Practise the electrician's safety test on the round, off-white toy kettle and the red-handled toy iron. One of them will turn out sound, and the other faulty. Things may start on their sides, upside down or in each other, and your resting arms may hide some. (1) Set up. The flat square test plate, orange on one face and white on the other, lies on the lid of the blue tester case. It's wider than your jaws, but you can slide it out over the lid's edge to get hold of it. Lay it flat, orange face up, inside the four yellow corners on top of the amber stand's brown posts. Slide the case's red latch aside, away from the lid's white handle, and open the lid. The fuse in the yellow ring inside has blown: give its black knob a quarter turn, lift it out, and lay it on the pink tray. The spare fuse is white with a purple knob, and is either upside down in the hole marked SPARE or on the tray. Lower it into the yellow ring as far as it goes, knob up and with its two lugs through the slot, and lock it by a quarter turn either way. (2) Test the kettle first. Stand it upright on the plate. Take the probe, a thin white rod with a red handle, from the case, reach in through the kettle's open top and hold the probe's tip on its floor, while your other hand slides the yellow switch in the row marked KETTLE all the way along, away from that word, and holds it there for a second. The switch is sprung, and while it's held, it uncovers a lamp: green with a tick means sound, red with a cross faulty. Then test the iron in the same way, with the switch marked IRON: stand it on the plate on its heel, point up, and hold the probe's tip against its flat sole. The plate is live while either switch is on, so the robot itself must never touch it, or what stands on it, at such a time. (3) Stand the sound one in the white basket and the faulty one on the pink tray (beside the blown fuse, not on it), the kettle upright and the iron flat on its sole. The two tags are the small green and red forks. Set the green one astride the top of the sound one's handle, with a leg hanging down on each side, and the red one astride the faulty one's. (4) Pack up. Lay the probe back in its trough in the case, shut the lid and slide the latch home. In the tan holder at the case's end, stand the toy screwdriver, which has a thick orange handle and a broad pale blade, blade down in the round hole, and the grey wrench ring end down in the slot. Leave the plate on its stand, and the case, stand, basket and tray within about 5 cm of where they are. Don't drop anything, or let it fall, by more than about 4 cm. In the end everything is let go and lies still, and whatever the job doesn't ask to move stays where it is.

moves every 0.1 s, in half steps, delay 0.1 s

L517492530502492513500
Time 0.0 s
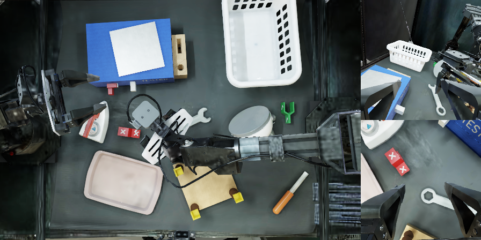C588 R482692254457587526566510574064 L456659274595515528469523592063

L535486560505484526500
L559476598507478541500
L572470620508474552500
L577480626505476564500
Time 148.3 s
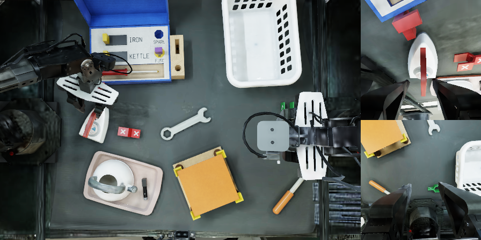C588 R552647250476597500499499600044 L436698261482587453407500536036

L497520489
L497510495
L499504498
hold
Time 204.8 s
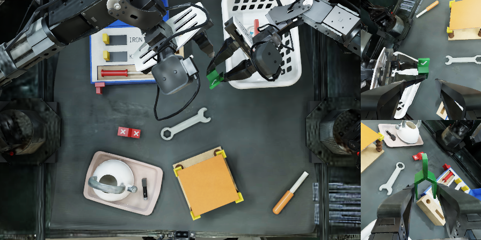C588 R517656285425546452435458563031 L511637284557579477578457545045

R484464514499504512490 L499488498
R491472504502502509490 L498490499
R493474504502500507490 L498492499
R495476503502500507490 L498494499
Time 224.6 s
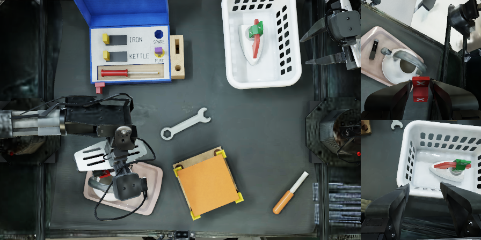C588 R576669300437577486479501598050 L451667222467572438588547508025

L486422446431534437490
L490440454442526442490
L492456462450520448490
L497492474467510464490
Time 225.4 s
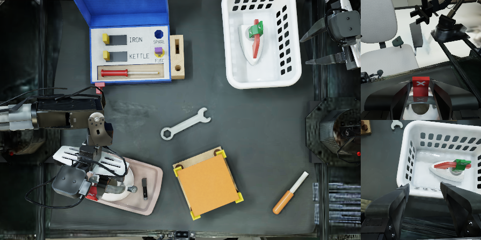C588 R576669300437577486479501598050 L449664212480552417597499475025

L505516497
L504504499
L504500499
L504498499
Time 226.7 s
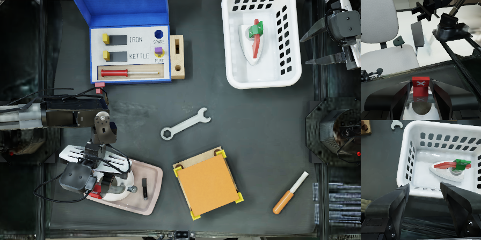C588 R576669300437577486479501598050 L449667212480549415597498476025

L498540499
L500546500
L500546500
L500540500
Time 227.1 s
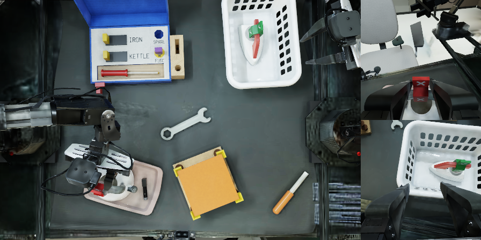C588 R576669300437577486479501598050 L449675213480547414597498476025

L500534500
L500520500
L498508499
hold
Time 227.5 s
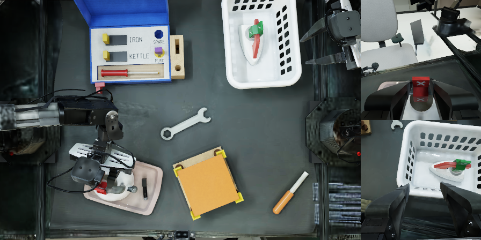C588 R576669300437577486479501598050 L449678213480547414597498476025

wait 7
R500500500500500500495 L500502500502502501529
R500500500500500500495 L498502499502502501529
L500502500502500501524
L501498498500500500506
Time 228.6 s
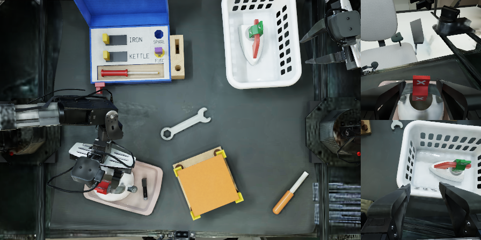C588 R576669300437577486479501598046 L449679213480548415597498476053

hold
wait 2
R478510475493492490500 L502476509
R455520452486484484500 L505456518
R436532419483474472500 L509438527
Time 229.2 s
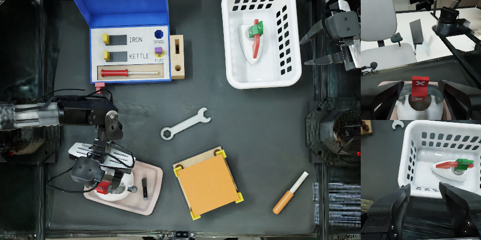C588 R573671297441579480476507597046 L448676213478547415597500475053

R430536401483470464500 L512434537504500495500
R436536390488468461500 L502444544524500494500
R442536388494468461500 L488454549543502496500
R456534385500470463500 L484466564570498489500
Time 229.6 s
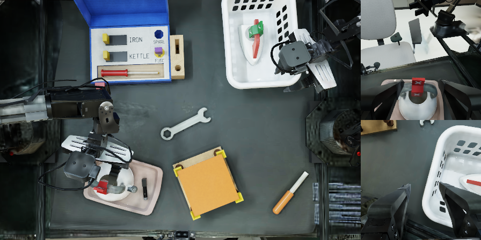C588 R561677277466587463464524590046 L448667220478557421597503476053

R462532383506470464500 L485474575588494481500
R473528382513470468500 L497464584596486469500
R480528380518470472500 L511452593594480460500
R489526378521470477500 L523432594583472451500
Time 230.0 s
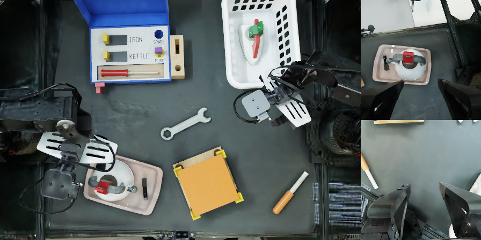C588 R557683258489592463457529585046 L445663232489589456599504484053

R497526381524470482500 L528418591572470446500
R505524379526470489500 L528422570551476452500
R514524377529470494500 L525430553536482460500
R525524376527470501500 L518456530519490476500
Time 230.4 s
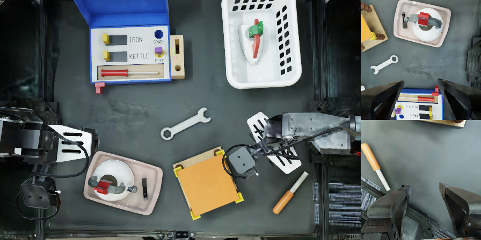C588 R558688233508597478445523581046 L448650247521598497598479498053

R532522374526470505500 L514476516508496486500
R544524375524470511500 L513488506504498493500
R552528375521468514500 L512490503502498494500
R557532387516470517500 L510492503
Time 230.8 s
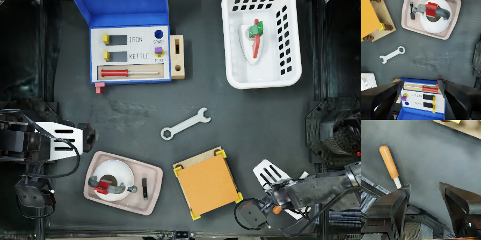C588 R565693214509599493434511574046 L449648249525597500597475499053

R559536402512474518500 L510492503
R540536432506480516500 L510492503
R526538460503486511500 L506496502
R510526486502494507500 L504498501
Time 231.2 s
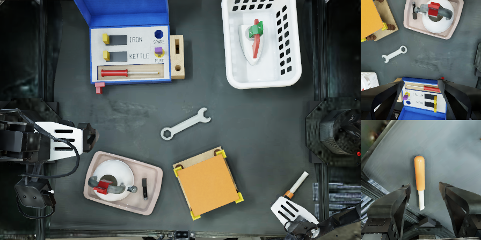C588 R575700197501600500423501564046 L450647249527596500596473499053

R503512497
hold
hold
hold
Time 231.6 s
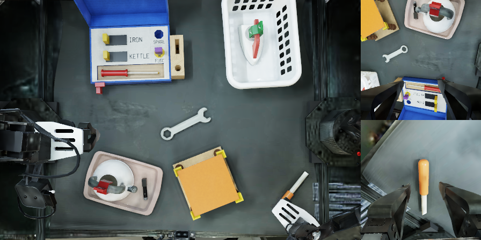C588 R576702196500600500423500564046 L450647249527596500596473500053

hold
hold
hold
hold
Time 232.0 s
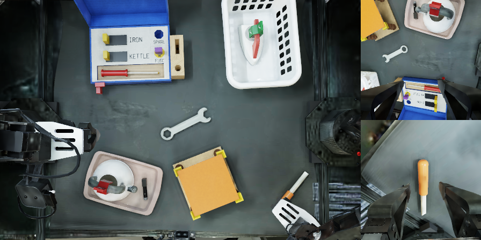C588 R575702196499600501423499564046 L450647249527596500596473500053

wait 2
R499526502
R499554502498498499500
R501564504
R499558504
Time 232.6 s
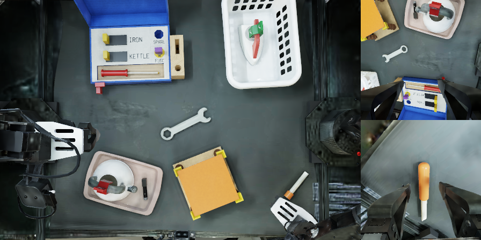C588 R576707196499600500422499563046 L450647249527596501596473500053

R498536506
R499518504
R499508504
R498506506
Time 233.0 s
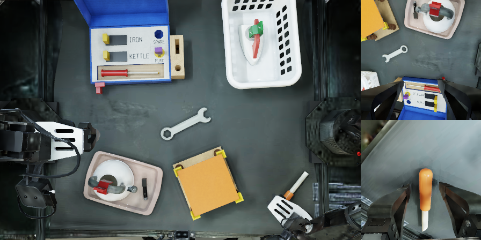C588 R576712196499600499422499563046 L450647249527596501596473500053

R500506506
R498506506
R497504503
hold
hold
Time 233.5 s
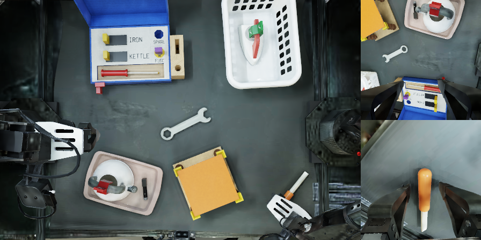C588 R575713196499600500422499563046 L450647249527596501596473500053

R501500502500500500460
R500500500500500500460
R500500500500500500470
R500500500500500500482
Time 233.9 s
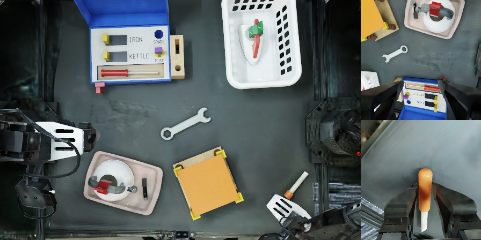C588 R575713197499600500422499563020 L450647249527596501596473500053

R500500500500500500482
R500500500500500500482
R500470500
R500442500
R491414489493502502490
R482402476484504504490
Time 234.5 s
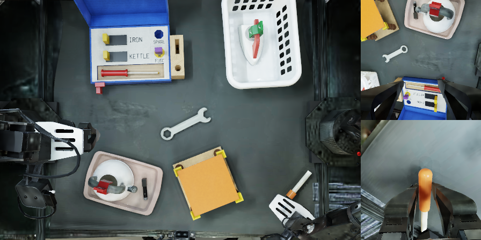C588 R576706197500600501422500563020 L450647249527596501596473500053

R457396453466506509490
R438396432451510513490
R411396425440516520490
R391396423436520528490
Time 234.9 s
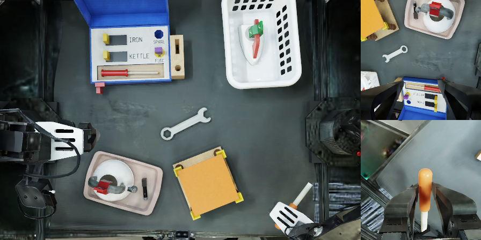C588 R567690188494597477425511565020 L450647249527596501596473500053

R376400438441524533490
R366400452443526538490
R361400471451530540490
R356400486455534541490
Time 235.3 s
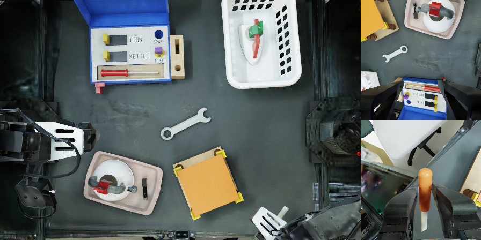C588 R546677180471582450432519571020 L450647249527596501596473500053

R358404510461536543490
R359408527465540542490
R362414548472544540490
R364420561476544539490
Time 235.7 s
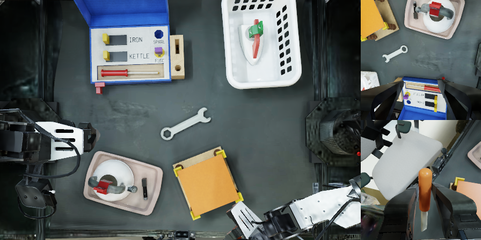C588 R525665183445563445443519580020 L450647249527596501596473500053

R374426578481546538490
R381430591483548537490
R391434604488550536490
R399440613490550535490
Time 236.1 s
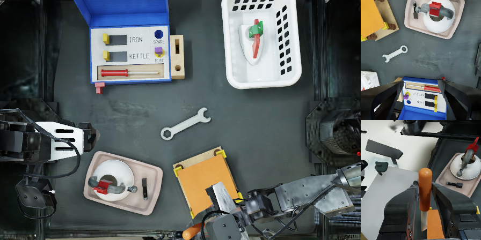C588 R502654200417541462466517592020 L450647249527596501596473500053

R413444625495552532490
R421452631498554530490
R435460642499556527490
R446466645501558525490
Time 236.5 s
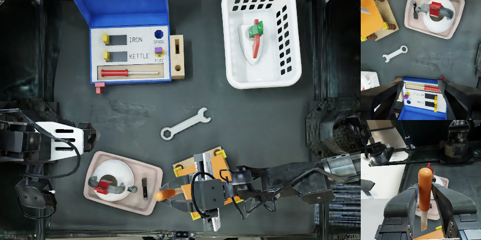C588 R488649223404526491495514599020 L450647249527596501596473500053

R461472651504558522490
R473480653505558520490
R487486654508558517490
R497492655510560515490
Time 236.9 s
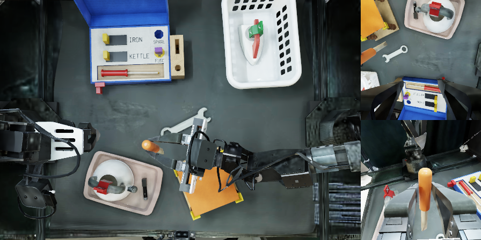C588 R483649246404518522524512596020 L450647249527596501596473500053

R513498651511562513490
R524506648511562512490
R539514642514562510490
R548522638517562507490
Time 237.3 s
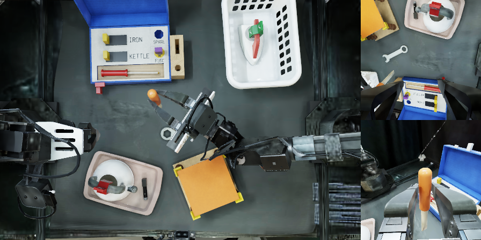C588 R486653277421509561562507578020 L450647249527596501596473500053

R553532621517556505490
R554540603518552503490
R538544565512534503490
R523544538507520504490
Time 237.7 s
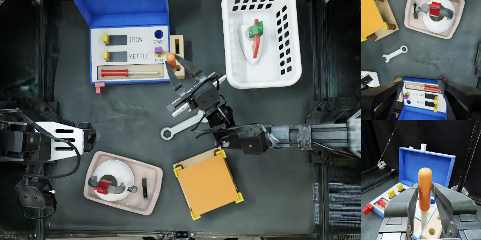C588 R496663296444502583583499556020 L450647249527596501596473500053

R508522515505508505490
R501504502503502505490
R498492499
R497490497
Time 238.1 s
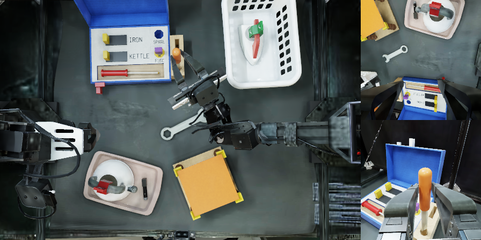C588 R497667298448501585585499552020 L450647249527596501596473500053

R497488497
R497488497
R499490498
R499492498
R498492499
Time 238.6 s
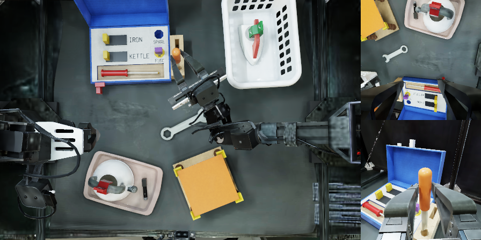C588 R497666298447500585585500553020 L450647249527596501596473500053

R498492499
R500496500
R500496500
R499494498
R499496498
R500496500
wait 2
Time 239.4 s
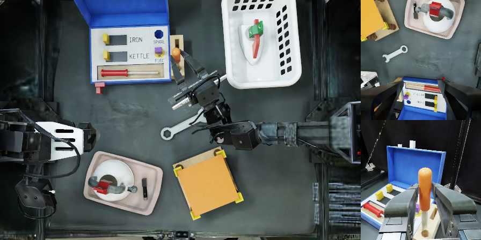C588 R497666298447500585585500553020 L450647249527596501596473500053

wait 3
R502502501498520499490
R503502503496540501490
R502510501494552498490
R501514496492556498490
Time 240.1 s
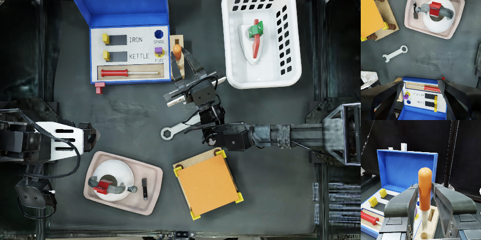C588 R497664300461500592592502539020 L450647249527596501596473500053

R501520496495538496490
R501524496497516497490
R501522498
R499514498
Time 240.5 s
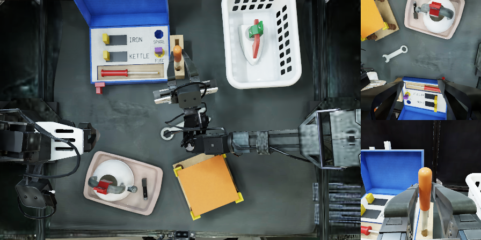C588 R498666299480503598598502520020 L450647249527596501596473500053

R497510497
R497510497
R497510497
R499504498
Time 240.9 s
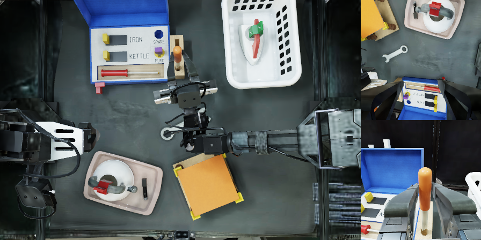C588 R498667299480503598598502520020 L450647249527596501596473500053

R499504498
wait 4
R499500498
R497500495
R499502496
R499506496
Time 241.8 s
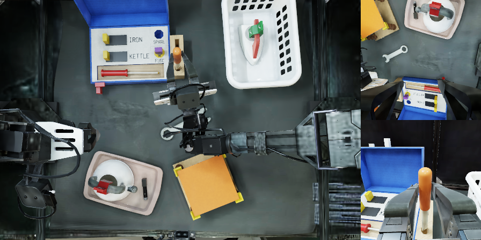C588 R498668299480503598598502520020 L450647249527596501596473500053

R500504500
hold
hold
hold
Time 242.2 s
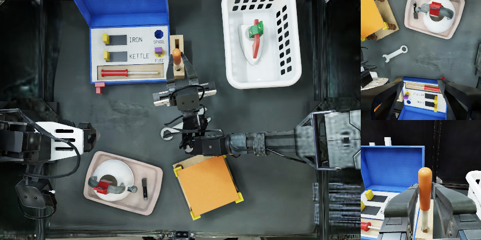C588 R497668298480503598598501520020 L450647249527596501596473500053

R500504500
R502506501
R502508501
R502508501
R502510501
R502510501
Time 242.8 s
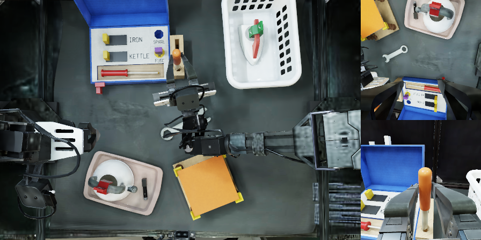C588 R497669298480503598598502520020 L450647249527596500596473500053

R502508501
R502508501
R501506502
R501508502
R502506501
R502506501
R502506501
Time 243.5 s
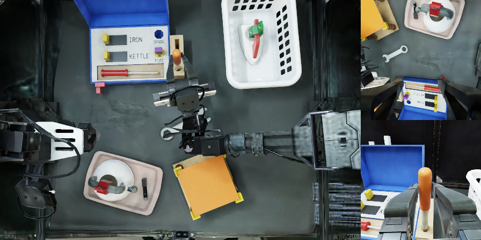C588 R498669298480503598598502520020 L450647249527596500596473500054

R502506501
R500504500
hold
R500494500
